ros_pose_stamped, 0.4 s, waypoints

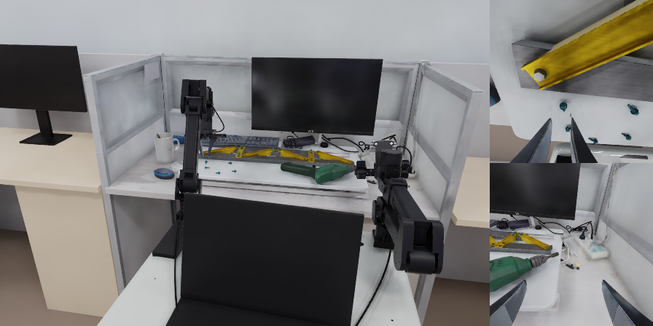R 243 -293 111, 99 2 -11, 3 -99 11, 88. L 371 369 39, -19 -5 -98, 26 -97 0, 21. Camera -964 -97 593, 90 20 -39, 22 -98 1
right_pose: {position: {x: 0.2429, y: -0.2932, z: 0.1110}, orientation: {x: 0.744, y: 0.046, z: 0.666, w: 0.031}}
right_gripper: {position: 0.0878}
left_pose: {position: {x: 0.3709, y: 0.3691, z: 0.0389}, orientation: {x: 0.986, y: 0.130, z: -0.100, w: 0.011}}
left_gripper: {position: 0.0214}

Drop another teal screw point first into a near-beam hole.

right_pose: {position: {x: 0.2429, y: -0.2932, z: 0.1112}, orientation: {x: 0.744, y: 0.046, z: 0.666, w: 0.031}}
left_pose: {position: {x: 0.3718, y: 0.3696, z: 0.0129}, orientation: {x: 0.988, y: 0.121, z: -0.101, w: 0.011}}
left_gripper: {position: 0.0223}
